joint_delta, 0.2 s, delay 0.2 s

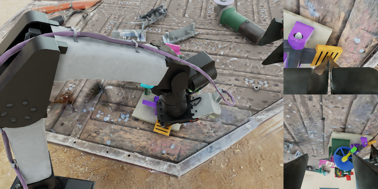R joints -4 118 116 -88 -15 90, 396 -247 174, 1 26 -96, -100 6 0, 78. L joints -55 110 77 -48 2 25, 214 12 41, 7 -15 -99, -98 -18 -5, 0. Camera -82 1 558, 61 15 -78, 15 -99 -8

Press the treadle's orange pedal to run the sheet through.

R500500500500500500499 L502530482496510501500
